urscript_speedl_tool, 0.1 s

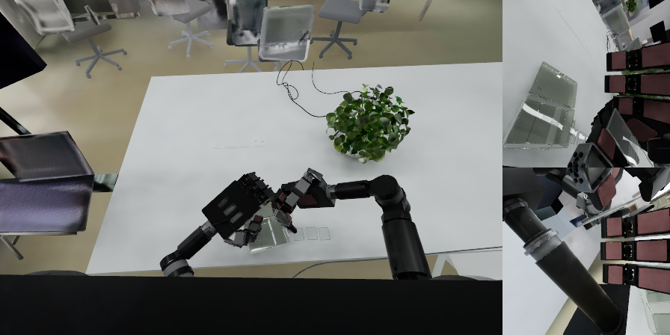R 75 705 307, -97 -25 0, -24 92 -30, 27, tips -21 93 159, -34 116 145, -39 139 124, -37 159 99. L 18 710 334, 93 33 -14, -19 14 -97, 33, tips -22 -100 154, -25 -140 155, -39 -150 124, -39 -169 98. Base. Camera 948, -2 82 57, 100 2 0

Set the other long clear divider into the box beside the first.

speedl(in_tool([-0.006, 0.008, 0.013, 0.04, 0.01, 0.00]), a=5) # right
rq_move(196) # right
set_thumb([0.000, 0.000, 0.000]) # right
set_index([0.000, 0.000, 0.000]) # right
set_middle([0.000, 0.000, 0.000]) # right
set_ring([0.000, 0.000, 0.000]) # right
speedl(in_tool([0.000, 0.000, 0.000, 0.00, 0.00, 0.00]), a=5) # left
rq_move(188) # left
set_thumb([0.000, 0.000, 0.000]) # left
set_index([0.000, 0.000, 0.000]) # left
set_middle([0.000, 0.000, 0.000]) # left
set_ring([0.000, 0.000, 0.000]) # left
set_base([0.000, 0.000, 0.00])
